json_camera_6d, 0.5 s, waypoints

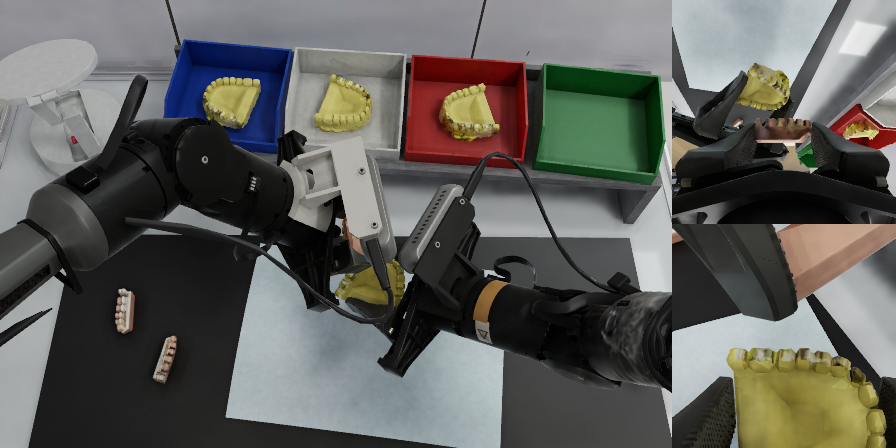R 39 55 704, -71 -16 69, 51 -79 34, 60. L 15 12 655, 56 25 79, -18 -89 41, 51. Camera 770, -1 -48 -88
{"right": {"position": [0.039, 0.055, 0.704], "rotation": [-0.487, -0.592, -0.642, 0.508, -0.790, 0.343], "gripper": 0.060}, "left": {"position": [0.015, 0.012, 0.655], "rotation": [-0.805, 0.377, 0.458, -0.182, -0.892, 0.414], "gripper": 0.051}}

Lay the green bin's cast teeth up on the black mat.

{"right": {"position": [0.208, 0.045, 0.766], "rotation": [-0.344, -0.799, -0.493, 0.813, -0.516, 0.268], "gripper": 0.046}, "left": {"position": [0.061, 0.013, 0.670], "rotation": [-0.802, 0.445, 0.398, -0.260, -0.861, 0.438], "gripper": 0.040}}
